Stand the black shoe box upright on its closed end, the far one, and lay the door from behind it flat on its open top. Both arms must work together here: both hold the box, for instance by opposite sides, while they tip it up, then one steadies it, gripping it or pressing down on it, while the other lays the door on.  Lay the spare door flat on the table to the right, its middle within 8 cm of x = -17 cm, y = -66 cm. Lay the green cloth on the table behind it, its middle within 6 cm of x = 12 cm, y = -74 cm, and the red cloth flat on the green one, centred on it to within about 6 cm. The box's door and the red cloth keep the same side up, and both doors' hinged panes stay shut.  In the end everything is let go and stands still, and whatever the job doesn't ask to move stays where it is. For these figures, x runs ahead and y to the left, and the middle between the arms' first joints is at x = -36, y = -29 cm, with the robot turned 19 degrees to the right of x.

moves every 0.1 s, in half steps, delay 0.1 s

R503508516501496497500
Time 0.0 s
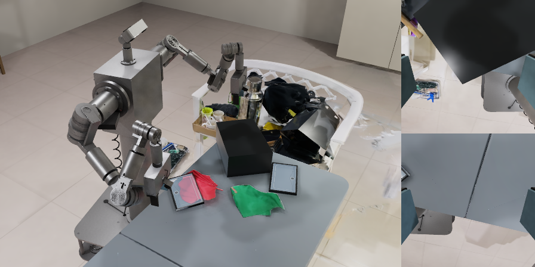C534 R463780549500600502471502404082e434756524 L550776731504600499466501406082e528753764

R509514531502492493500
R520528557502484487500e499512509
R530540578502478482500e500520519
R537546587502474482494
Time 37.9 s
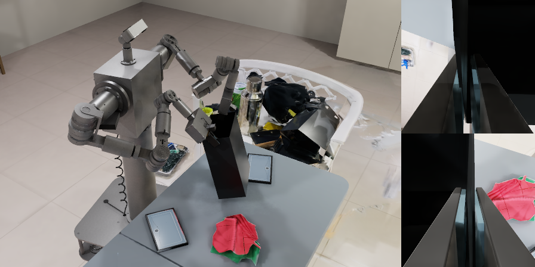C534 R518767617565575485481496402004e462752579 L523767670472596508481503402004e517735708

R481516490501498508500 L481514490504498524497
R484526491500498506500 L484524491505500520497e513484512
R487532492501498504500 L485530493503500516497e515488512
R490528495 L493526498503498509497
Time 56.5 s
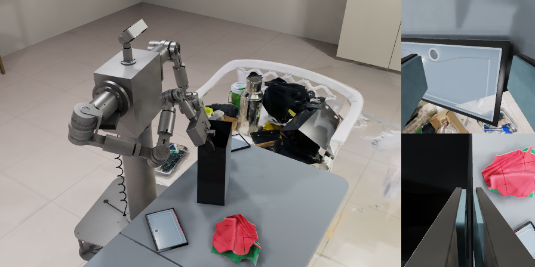C534 R514773616548587488482496402004e463751580 L521834714546588514419548467062e481794763

L441514525523512464490e318532501
L441522530521514463493
L447526530518516460500
L456526531512518457500e420488562
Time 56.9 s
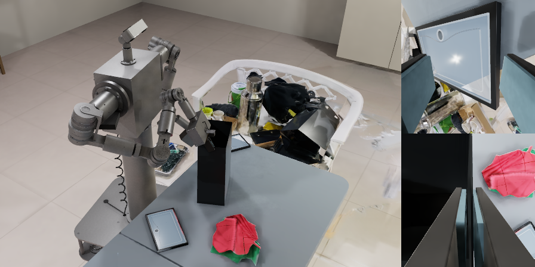C534 R514773616548587488482496402004e463751580 L511837720573565520436576484051e451799766

L458530532511518458500e442484557
L465532532510516456500
L472532529507516455500
L482528526505516456500
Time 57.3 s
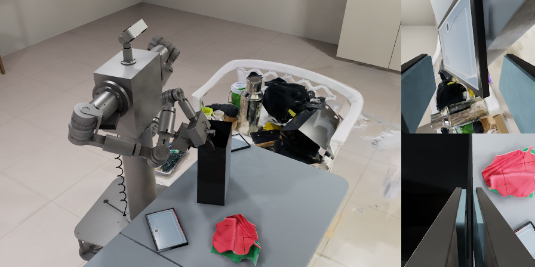C534 R514773616548587488482496402004e463751580 L503844726594531511469595496051e441798773

L487528524506514457500e483502476
L492524520504512463500e482504462
L495518517502508470500
L499514509503506478500
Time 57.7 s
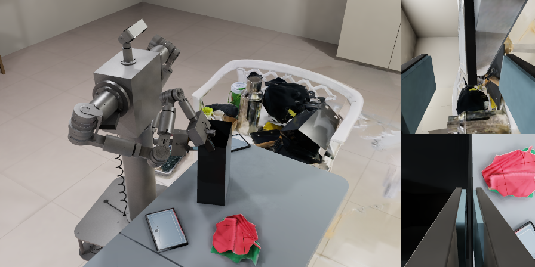C534 R514773616548587488482496402004e463751580 L501849731600506504494600500051e440798769

L501508504502504487500
L501502502500502494500e497500480
Le491498493
hold
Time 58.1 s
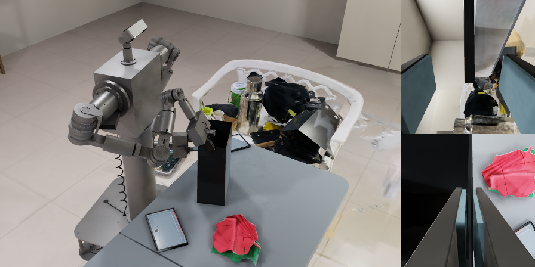C534 R514773616548587488482496402004e463751580 L501850732600499502501600501051e442799763

hold
hold
L518502502500498500488
L534504507498498501488
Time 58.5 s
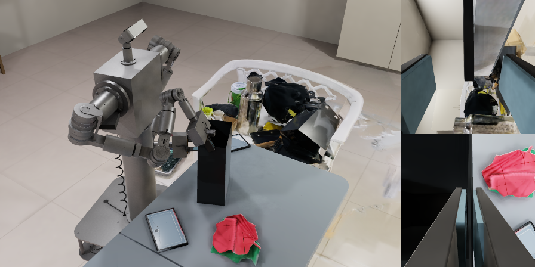C534 R514773616548587488482496402004e463751580 L503850732600500502500600500042e443799764

L541502509498500501488
L541500507500500500491
L535498502502500499492
L528498501500500500495
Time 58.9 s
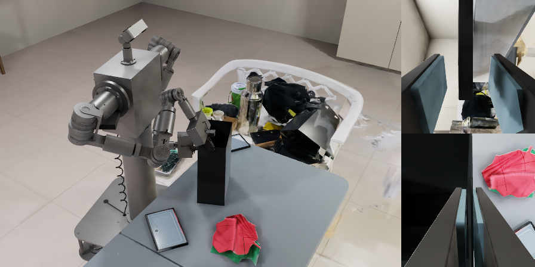C534 R514773616548587488482496402004e463751580 L510850732600500502500600499030e445799766

L515500501500500500470
L504500501500500500471
L500500500500500500487
L500500500500500500490
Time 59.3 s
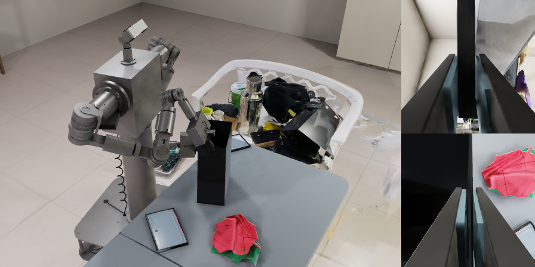C534 R514773616548587488482496402004e463751580 L512850733600500503500600500011e447799767

L500500500500500500490
L500500500500500500490
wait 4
L504480501
L509462501
L517436500
L526414495500504500490
